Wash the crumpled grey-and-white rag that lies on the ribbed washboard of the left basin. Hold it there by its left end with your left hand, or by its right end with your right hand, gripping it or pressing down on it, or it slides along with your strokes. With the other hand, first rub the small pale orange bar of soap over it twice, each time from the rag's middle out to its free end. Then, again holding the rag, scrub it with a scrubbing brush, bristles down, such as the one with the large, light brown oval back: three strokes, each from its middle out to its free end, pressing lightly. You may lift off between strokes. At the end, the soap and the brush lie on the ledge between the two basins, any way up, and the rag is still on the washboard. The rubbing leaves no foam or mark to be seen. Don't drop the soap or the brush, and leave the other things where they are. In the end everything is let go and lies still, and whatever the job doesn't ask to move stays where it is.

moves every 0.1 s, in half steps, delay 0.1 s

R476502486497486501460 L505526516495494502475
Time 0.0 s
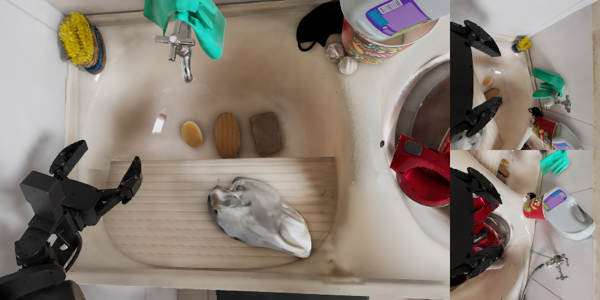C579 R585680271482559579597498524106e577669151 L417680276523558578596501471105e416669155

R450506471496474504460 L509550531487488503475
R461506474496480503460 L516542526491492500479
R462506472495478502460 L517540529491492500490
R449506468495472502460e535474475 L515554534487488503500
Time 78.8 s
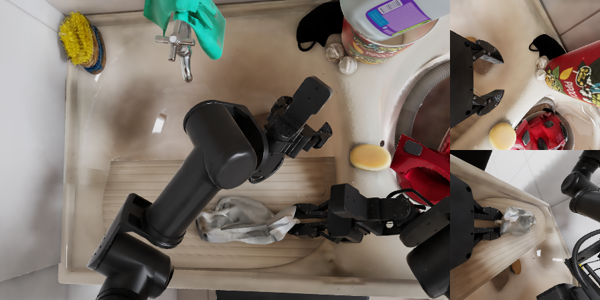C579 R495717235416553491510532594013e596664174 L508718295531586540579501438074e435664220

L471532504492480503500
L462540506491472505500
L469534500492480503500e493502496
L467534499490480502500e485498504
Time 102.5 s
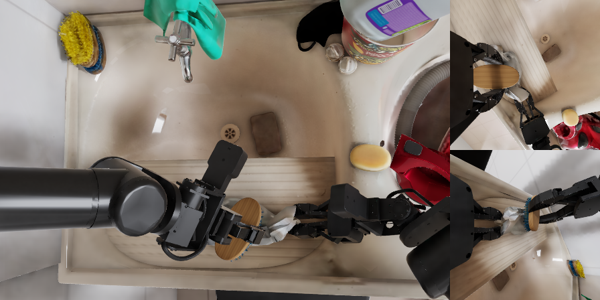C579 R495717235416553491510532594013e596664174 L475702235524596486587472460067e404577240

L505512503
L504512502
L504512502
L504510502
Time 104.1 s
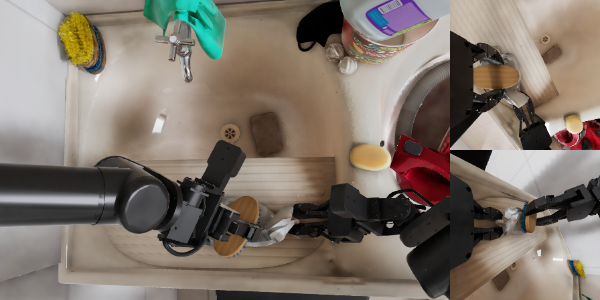C579 R495717235416553491510532594013e596664174 L472707236523597487588474459067e405580241

L444514497498502513490
L441514493498502513490
L439516492498502513490
L444514490498500513490
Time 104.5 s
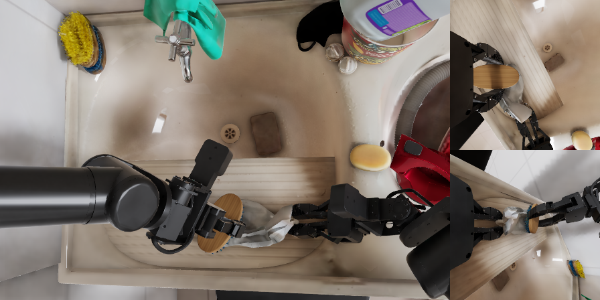C579 R494717235416553491510532594013e596664174 L464709238517598488588479458067e403579240

R502504501 L458510490497500510490
R502504501 L464508491498500508490
L471506495499500506490
L471508495499500506490
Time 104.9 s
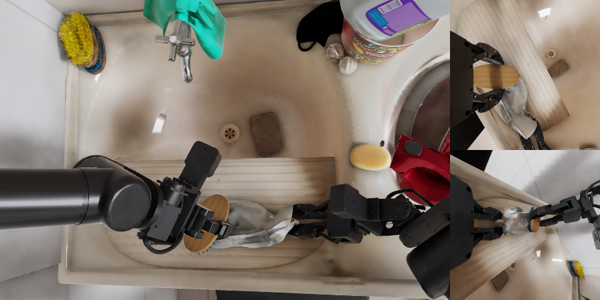C579 R494717235416553491510532594013e596664174 L457711237512599488589484458067e402579239

L475506492497502505490
L477506493497502505490
L479506492
L479504492497500505490e485510495
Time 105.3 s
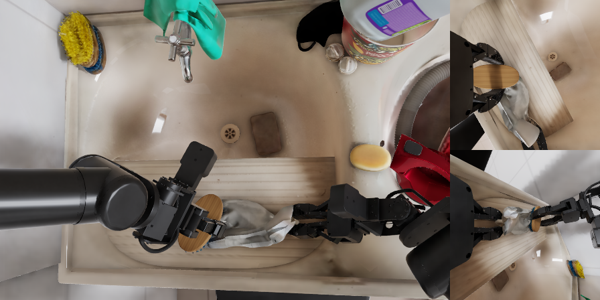C579 R494717235416553491510532594013e596664174 L453712237509599488589487457067e401579239

L479504492497500505490e485512495
L487504494
L495502497
L496504498
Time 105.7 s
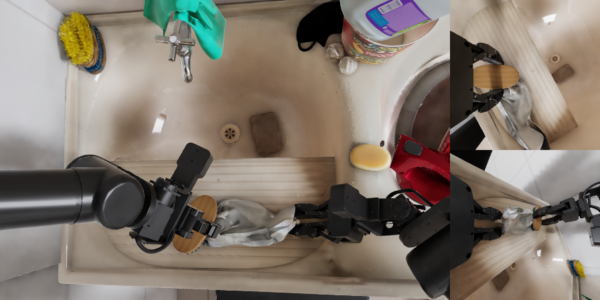C579 R495717235416553491510532594013e596664174 L450713237506599487590489457067e400580238

L497506496
L499508497
L500500500
L500500500
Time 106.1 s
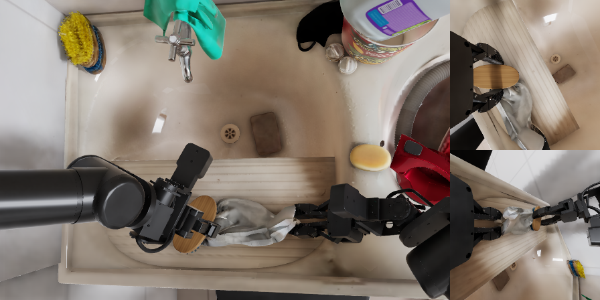C579 R495717235416553491510532594013e596664174 L449714237506599487590489457067e400581238

hold
hold
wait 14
L498468495
L497436492
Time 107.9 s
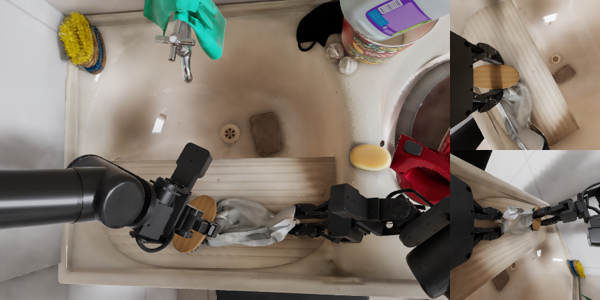C579 R495717235416553491510532594013e596664174 L449713236506599486590489457067e399580238

L524440496503498495490
L553458501503498490490
L564464501502498487490
L539478506502500492490
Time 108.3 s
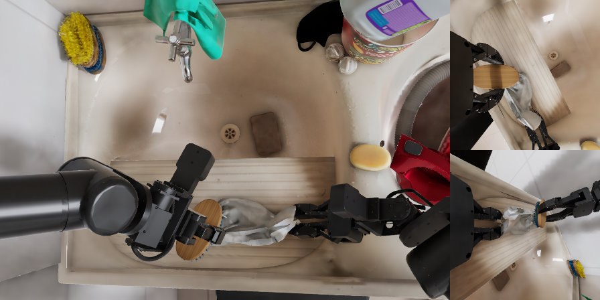C579 R495717235416553491510532594013e596664174 L456703235511598486590484459067e398575235

L543490503500500491490
L558494500502498487490
L563494500502498487490
L545494495498500490490
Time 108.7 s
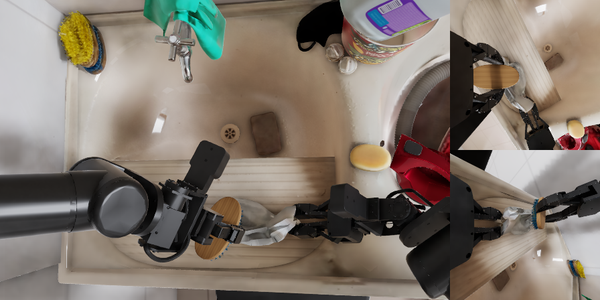C579 R495717235416553491510532594013e596664174 L466700235519597487589478460067e400575236

L536502500499500493490
L530508502501500494490
L527510500
L520508501500498496490
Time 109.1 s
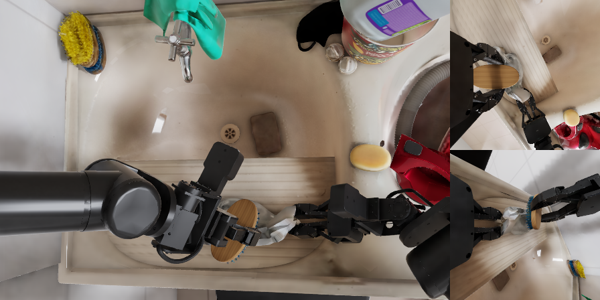C579 R495717235416553491510532594013e596664174 L474701235524596487587473460067e402577238

L512510504
L504512502
L501514503
L501514503
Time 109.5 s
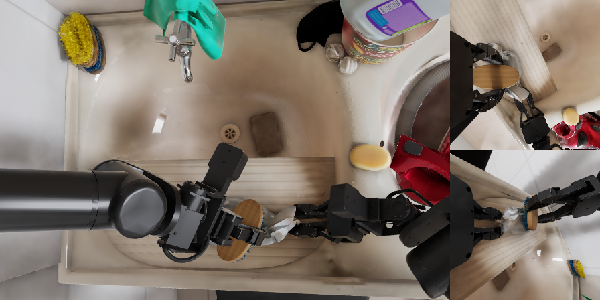C579 R495717235416553491510532594013e596664174 L476703235525596487587471460067e403579240

L501514503
L501514503
L499508502
L498504504
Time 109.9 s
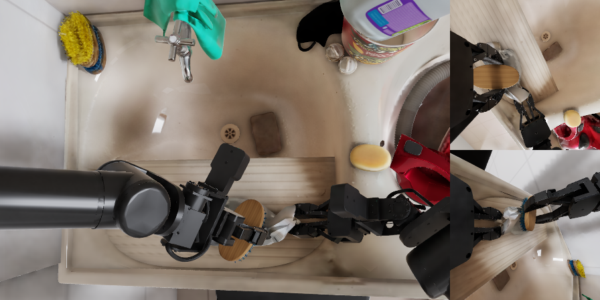C579 R495718235416553491511532594013e596664174 L476705234526596486587471460067e404581241

L498502504
L498502504
L498502504
L498502504
L498502504
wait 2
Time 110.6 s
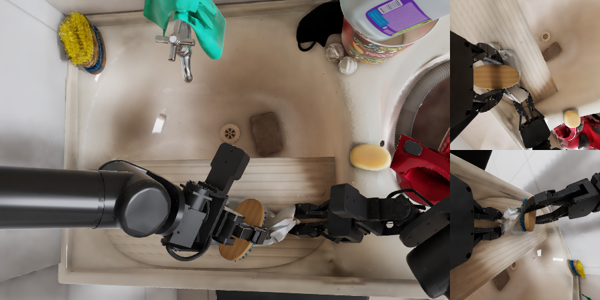C579 R495718235416553491511532594013e596664174 L476705235526596487587471460067e404581241

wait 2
L494504499
L489506499501502503490
L476512499499502506490
L462516499500500509490
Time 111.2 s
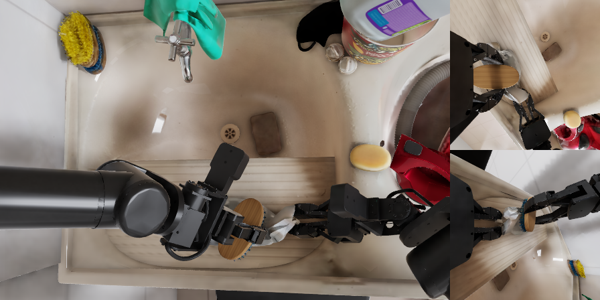C579 R495717235416553491510532594013e596664174 L476706235525596487587472460067e404581241

L453516499499500511490
L450514498499502511490
L445514495501502512490
L443512494498500513490
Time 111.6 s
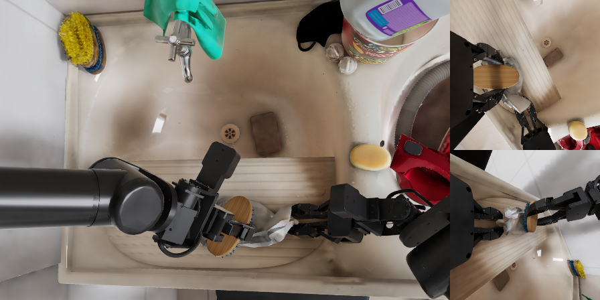C579 R495718235416553491510532594013e596664174 L468708237520597488588477459067e403580240

L443512490497500514490
L447510490498502513490
R501502503 L462506490498502508490
R501504503 L470504492497500505490
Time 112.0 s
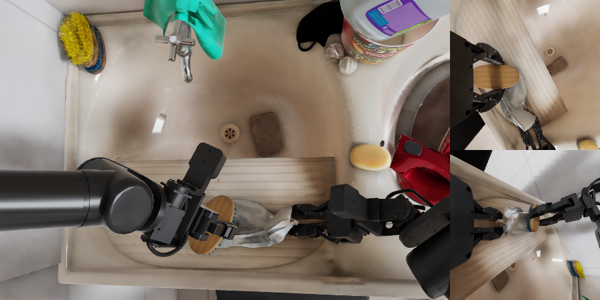C579 R494717235416553491510532594013e596664174 L459710236513598488589483458067e401580239

R504504502 L471502495497500505490
L475504497
L482504496500500504490
L485504495
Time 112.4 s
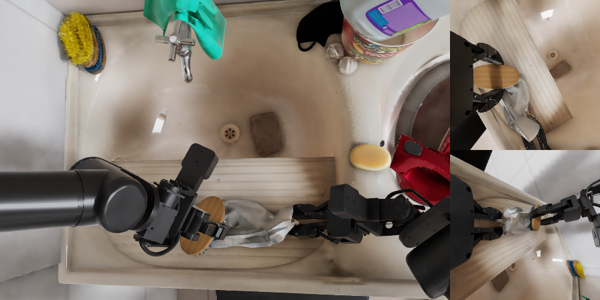C579 R494717235416553491510532594013e596664174 L454711236510599488590486458067e400579238

L485502495498502504490
L485502495
L487504496498500504490e487508494
L489504495e487510494
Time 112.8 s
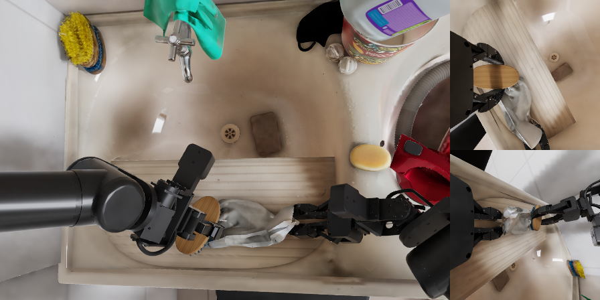C579 R494717235416553491510532594013e596664174 L451712236507599488590488457067e400579238

L496500494
L502498496
L501502498
L501504498
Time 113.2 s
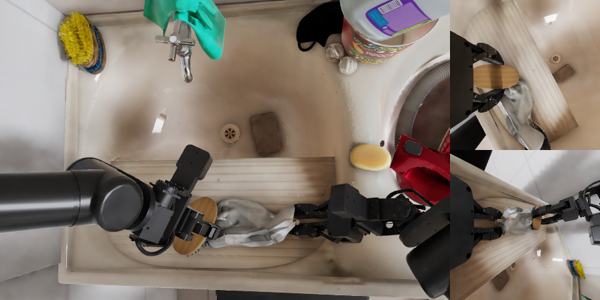C579 R495717235416553491510532594013e596664174 L450713236506599487590489458067e399581238

L500500500
L500500500
hold
hold
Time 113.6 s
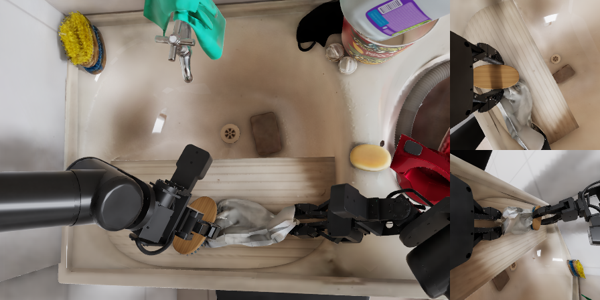C579 R495717235416553491510532594013e596664174 L450713236506599487590489458067e399581238

hold
hold
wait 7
R500500500500500500540
R500500500500500500540
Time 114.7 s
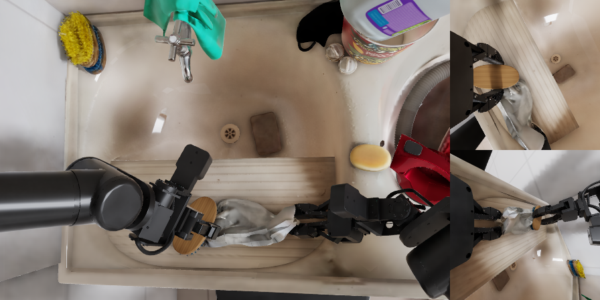C579 R495717235416553491510532594013e596664174 L450713236506599487590489458067e398581238

R498498499500500500540
R498498499500500500528
R500500500500500500517
R500500500500502500509
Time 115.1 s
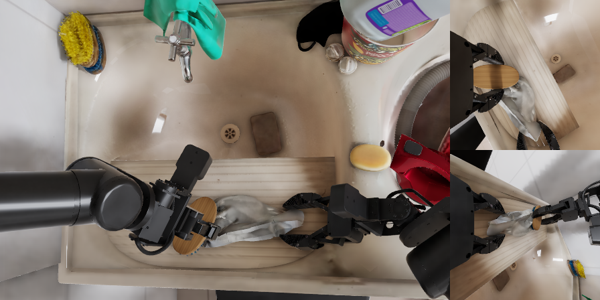C579 R495717235416553491510532594062e596664174 L450713236506599487590488458067e398581238

hold
hold
hold
hold
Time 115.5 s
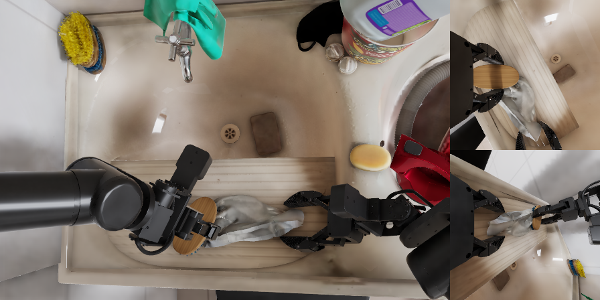C579 R495717235416553492511532594067e596664174 L450713236506599487590488458067e398581238

R502498501
hold
R506496501
R509496500
R506498501
hold
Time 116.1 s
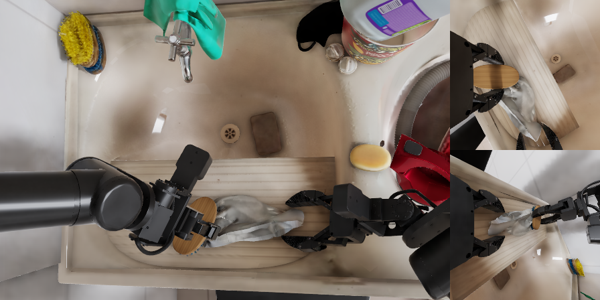C579 R496717236416553492511532594067e597663173 L450713236506599487590488458067e398581237

hold
hold
R521468502501502498500 L502458501505504507490
R540438504504506497500 L506414501511508514490
R555430511508510497500 L542414505514512507490
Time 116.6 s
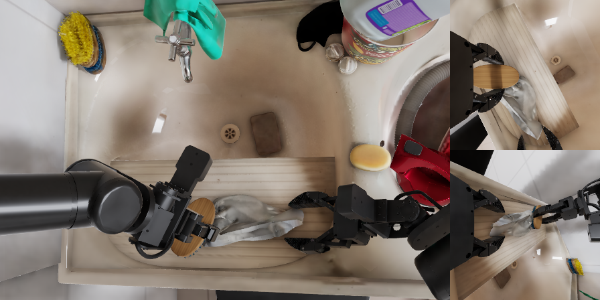C579 R498712235416554493512532594067e599662172 L450708235503599489590493457067e399578237

R562436510506512496500 L572436507515514501490
R562454510505514494500 L580464501511512496490
R558468513505512494500 L578484500508510493490
R553476510503510495500 L567494500505510494490
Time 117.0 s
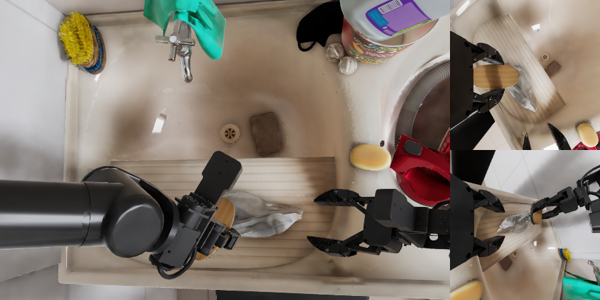C579 R510701238417556502521528594067e607655166 L463696236502600497586497450067e406570237

R556478514504512496500 L568494498505510494490
R556478514504512496500 L572494500505508494490
R556480512503512495500 L570494499505508494490
R556478512503512495500 L571494501505508494490
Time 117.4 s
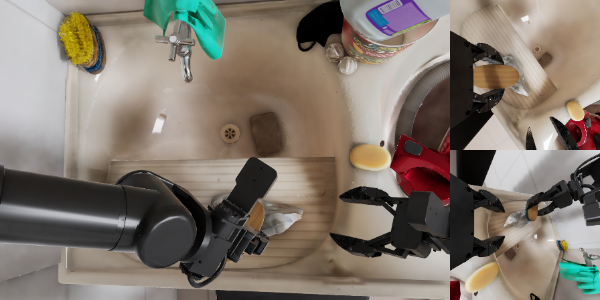C579 R520696240419558509528525593067e610650161 L476695236506600500584495445067e413571242

R556478512503512495500 L572494502505510494490
R556478514504512496500e496490467 L571494501505510494490
R556480514504512496500e494492468 L571496501506508492490
R557480515503512495500 L573496500504508491490e531528520
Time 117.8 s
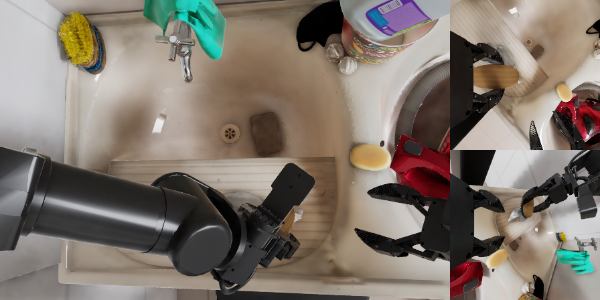C579 R532691242423561518537521590067e611646154 L492694236512599503579493440067e423572246

R557482515503512495500 L570496499504508493490e528534520
R556484517504512496500 L573498500503508490490
R558486518504512497500 L576500500503510490490
R557488519504512497500 L573502500503510490490
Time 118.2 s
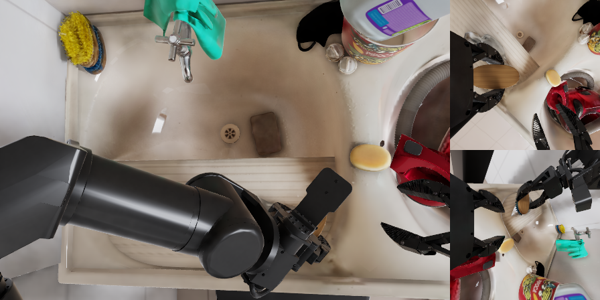C579 R542688245426563524544518588067e610644149 L504693235517598505576490436067e429577249

R558492522503514495500 L574502499503510490490e528546516
R560494523503514495500 L573502500503510490490e523554516
R558494522502512496500 L573504496501510489490
R558496522504512497500 L572504498501510489490
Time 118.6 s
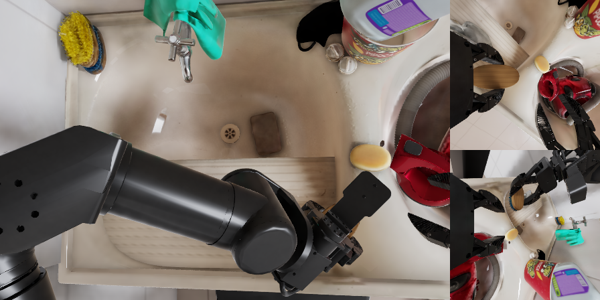C579 R555685249430564532553515584067e610643146 L521694236525597505569486429067e437585252

R558494522504512497500 L572504498501510489490e531544509
R553496519502510496500 L565504499502508492490e522552509
R538498514502508496500 L544504497498504495490
R531498513501506498500 L532512498500504496490
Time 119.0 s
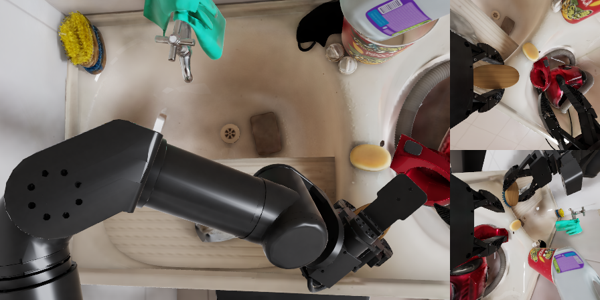C579 R564684253434565538558513580067e609643146 L533694236531595505564483425067e442592253

R530496512501506498500 L527518500
R530496512503506499500 L522520495e505554503
R524496510503504499500 L518518500499502497490e496560503
R521498508501504498500 L519514498
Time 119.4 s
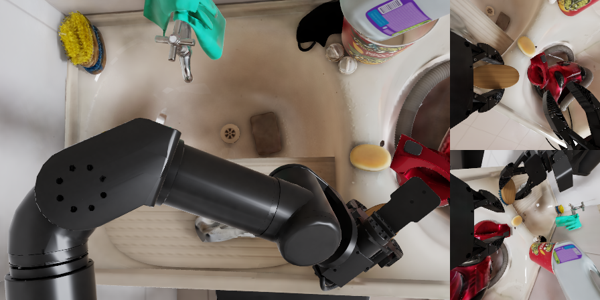C579 R570684255436565541561511578067e610643146 L538698235533594504562482424067e446599254

R514498507 L515510501
R514500507501504498500 L513508500e501536498
R514500507e495508502 L513508497e496542498
R515498505 L513508497499500497490
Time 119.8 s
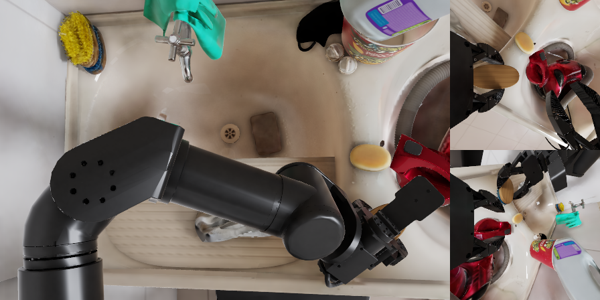C579 R573684256437566542563510577067e610642146 L541699235534594504561481423067e446605254

R513498506500504500500 L511508501
R509500504 L506506501
R504500504 L504504500e496524498
R503498504 Le496522498
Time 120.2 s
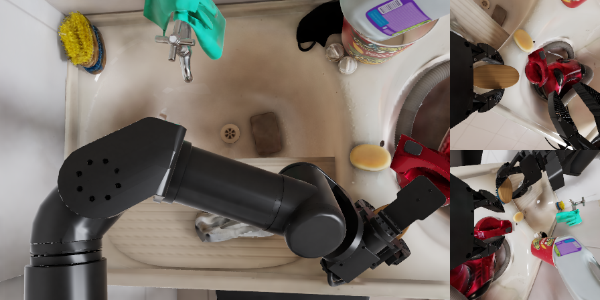C579 R575683257438566543564510576067e609643146 L542701235534594504561481423067e446609254

hold
hold
hold
hold
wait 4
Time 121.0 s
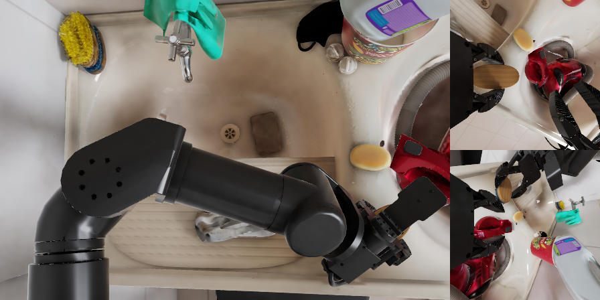C579 R575683257439566543564510576067e609643146 L543701235535594503561480423067e445611253

L500504500501502503490
L498508499
L499512497501500503490e502524496
L497514496502500505490e503532495
L501512494
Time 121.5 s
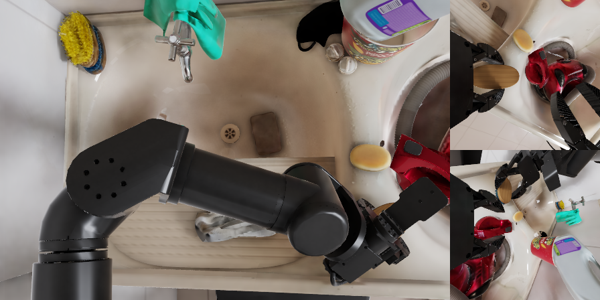C579 R575683257439566543564510576067e609643146 L542703235532595505561483423067e446613253

L502510496501500503490
L500512496
L500514496e499530493
L499514497e495536493
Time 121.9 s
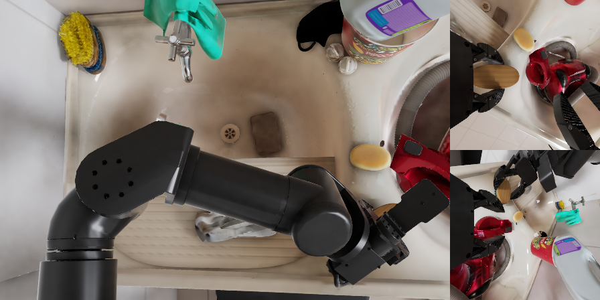C579 R575683257439566543564510576067e609643146 L542705235531595506561485423067e447616252

L503512495
L501510498
L500500500
L500500500
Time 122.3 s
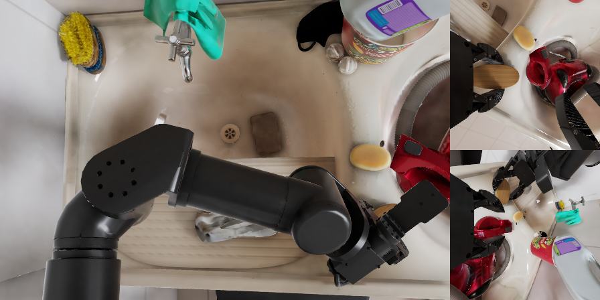C579 R575683257439566543564510576067e609643146 L543706235531595505562484423067e446620252

hold
hold
hold
hold
L501500498500500500528
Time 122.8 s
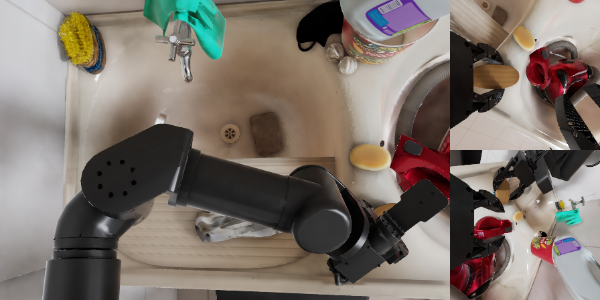C579 R575683257439566543564510576067e609643146 L543706235531595505562484423067e446620252

L501500498500500500528
L499500497500500500524
L498502499500500500511
hold
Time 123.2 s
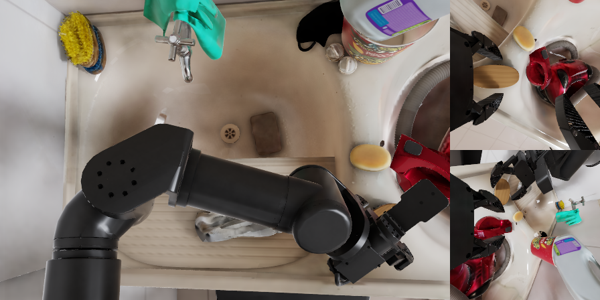C579 R575683257439566543564510576067e609643146 L543706235531595505562484423092e446620252

hold
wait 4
L490462502
L480424504
L468410515505496498500
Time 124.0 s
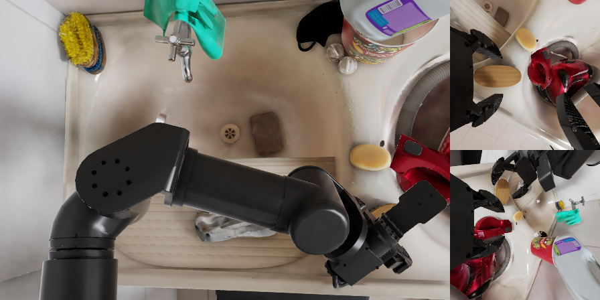C579 R575683257439566543564510576067e609643146 L541705234530595504562484423094e445619252

L453418519508494497500
L443426516508492497500
L442428518508492497500
L466456510504496500500
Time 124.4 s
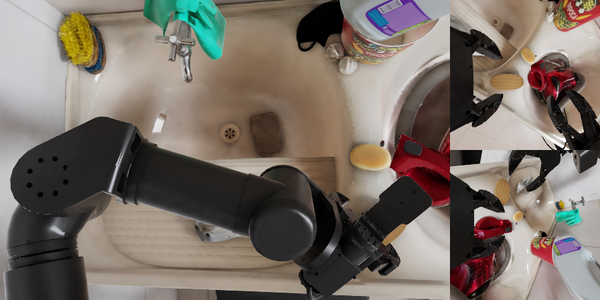C579 R575683257439566543564510576067e609643146 L530687237531595510565487425094e433611253

L493484505
hold
hold
hold
